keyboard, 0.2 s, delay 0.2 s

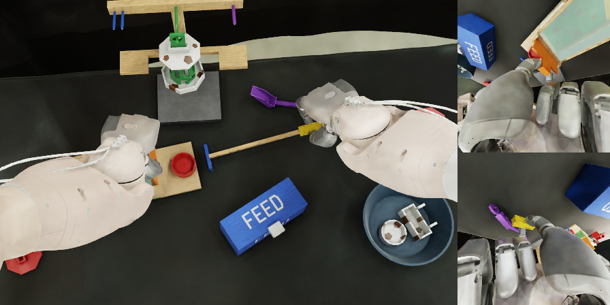R 159 992 385, -2 100 0, 17 0 -99, 10, tips -40 -88 195, -40 -105 194, -22 -78 97, -3 -80 91, 16 -86 80. L -137 935 312, 2 100 1, -23 0 97, 23, tips -43 81 194, -42 114 195, -25 79 98, -3 80 93, 15 86 83. Camera 1055, 0 95 32, 100 0 0

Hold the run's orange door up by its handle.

R> x10 L> x17
